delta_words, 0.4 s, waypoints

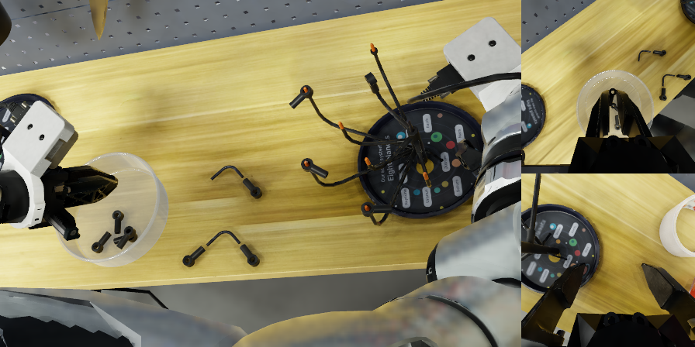R 4 681 351, -17 87 46, 89 -7 45, 82. L -397 641 338, 41 80 43, 73 -1 -68, 10. Camera 697, -30 85 43, 94 33 0

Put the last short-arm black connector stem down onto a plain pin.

R right 1 down 2 near 2 tipnear 1 cw 1 open 1 L right 138 up 36 away 33 cw 3 tipleft 1 close 6
